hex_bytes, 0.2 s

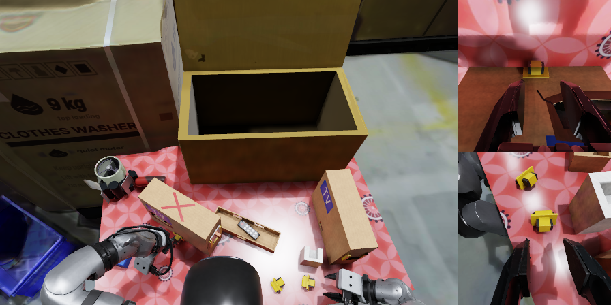R 269 853 118, -70 69 19, 26 0 97, 38. L -183 839 245, 19 92 33, -85 -1 52, 40. Camera 899, 0 83 55, 100 0 0

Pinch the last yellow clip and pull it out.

80080080080080080083D800800800800800800825
